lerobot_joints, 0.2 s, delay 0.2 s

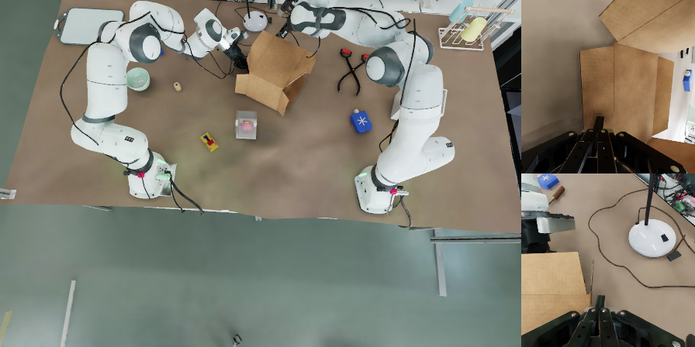R joints 20 46 15 -83 25 149 -54, 671 -41 130, 15 54 -83, 91 -40 -10, 0. L joints -11 51 -20 -92 -42 131 33, 540 86 16, -30 -66 -69, -29 -63 72, 0. Camera -317 -10 1201, 26 1 -97, 6 -100 1
{"right_j1.pos": 20.2, "right_j2.pos": 45.9, "right_j3.pos": 15.5, "right_j4.pos": -82.7, "right_j5.pos": 24.8, "right_j6.pos": 149.4, "right_j7.pos": -53.9, "right_grip.pos": 0, "left_j1.pos": -10.7, "left_j2.pos": 51.3, "left_j3.pos": -19.9, "left_j4.pos": -92.0, "left_j5.pos": -42.2, "left_j6.pos": 131.4, "left_j7.pos": 33.0, "left_grip.pos": 0}

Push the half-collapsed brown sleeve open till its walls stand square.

{"right_j1.pos": 21.2, "right_j2.pos": 39.9, "right_j3.pos": 15.5, "right_j4.pos": -91.4, "right_j5.pos": 25.4, "right_j6.pos": 151.5, "right_j7.pos": -51.3, "right_grip.pos": 0, "left_j1.pos": -11.5, "left_j2.pos": 53.1, "left_j3.pos": -19.3, "left_j4.pos": -91.2, "left_j5.pos": -41.5, "left_j6.pos": 132.3, "left_j7.pos": 33.3, "left_grip.pos": 0}
